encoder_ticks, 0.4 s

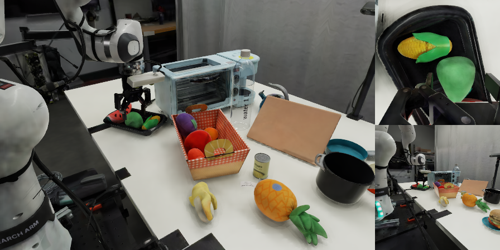R joints 44 23 0 -122 4 139 -59, 386 382 55, -11 -4 -99, -98 -17 12, 81. Camera 104 -456 497, 46 74 -50, 84 -55 -4
2548,2307,2045,657,2091,3630,1376,81

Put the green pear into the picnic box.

2540,2320,2052,644,2097,3668,1349,80
